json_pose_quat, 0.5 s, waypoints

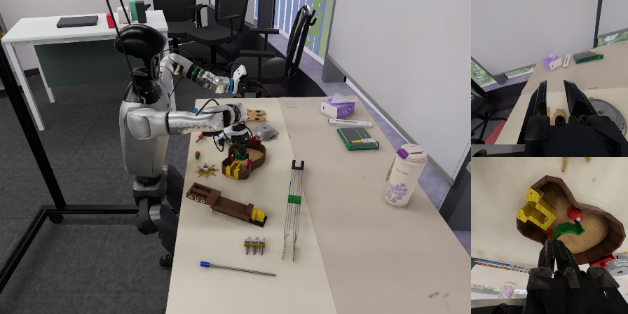R 298 14 63, 15 -6 -99, -17 98 -9, 4. L 371 334 176, 97 20 -14, 15 -95 -29, 27. Camera 257 -963 768, 1 81 -59, 100 -2 0
{"right": {"position": [0.298, 0.014, 0.063], "rotation": [0.071, -0.089, 0.993, -0.038], "gripper": 0.004}, "left": {"position": [0.371, 0.334, 0.176], "rotation": [0.161, -0.755, 0.035, -0.634], "gripper": 0.027}}

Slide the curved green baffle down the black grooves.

{"right": {"position": [0.299, 0.015, 0.063], "gripper": 0.000}, "left": {"rotation": [0.162, -0.755, 0.034, -0.635], "gripper": 0.028}}
